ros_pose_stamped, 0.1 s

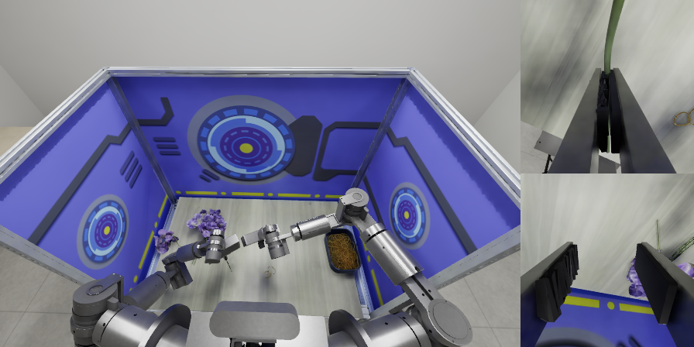R 425 41 238, 30 24 -92, -44 89 9, 40. L 357 193 161, 7 3 -100, 53 -85 1, 2. Camera -90 -21 1312, 67 3 -75, 3 -100 -2
right_pose: {position: {x: 0.4252, y: 0.0409, z: 0.2378}, orientation: {x: -0.213, y: 0.957, z: 0.087, w: 0.175}}
right_gripper: {position: 0.0404}
left_pose: {position: {x: 0.3566, y: 0.1926, z: 0.1609}, orientation: {x: -0.961, y: -0.275, z: -0.037, w: 0.005}}
left_gripper: {position: 0.0015}

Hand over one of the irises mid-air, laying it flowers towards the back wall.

right_gripper: {position: 0.0401}
left_pose: {position: {x: 0.3616, y: 0.1923, z: 0.1597}, orientation: {x: -0.961, y: -0.275, z: -0.037, w: 0.004}}
left_gripper: {position: 0.0000}
